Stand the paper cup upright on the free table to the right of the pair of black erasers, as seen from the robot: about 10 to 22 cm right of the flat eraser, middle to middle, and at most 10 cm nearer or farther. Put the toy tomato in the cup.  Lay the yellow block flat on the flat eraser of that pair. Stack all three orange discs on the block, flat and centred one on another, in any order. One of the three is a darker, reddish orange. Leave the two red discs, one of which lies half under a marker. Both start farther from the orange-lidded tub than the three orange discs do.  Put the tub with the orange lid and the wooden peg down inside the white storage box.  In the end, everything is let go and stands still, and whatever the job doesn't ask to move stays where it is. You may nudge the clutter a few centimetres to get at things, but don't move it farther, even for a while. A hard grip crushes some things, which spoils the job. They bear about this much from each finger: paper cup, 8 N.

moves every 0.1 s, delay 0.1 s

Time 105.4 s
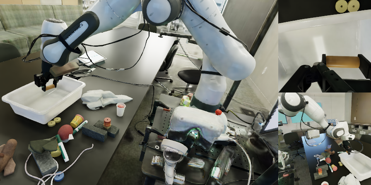C531 R399622424476597505453493412056e516505398

R478546511499495498490
R479555509499494498490
R484562505499494497490
R488564502499495497490
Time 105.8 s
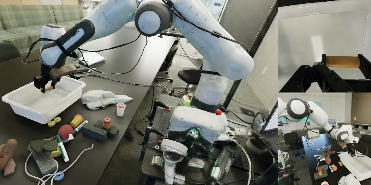C531 R394631429476597503458492410056e512516402

R491563499499495498490
R492551497499496498490
R493545497499497499490
R493539497
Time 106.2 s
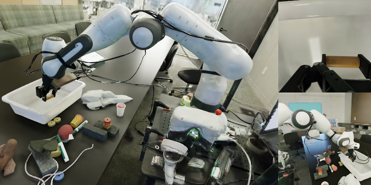C531 R393645430477597501461492408056e510528405

R494536497
R495534496
R496531496500498499490
R497528496
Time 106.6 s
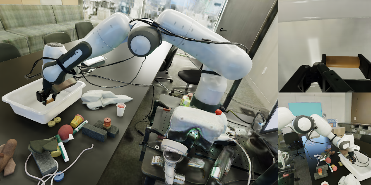C531 R392651430477597500462491408056e509535406

R497526496
R498525497
R499525497
R500526496
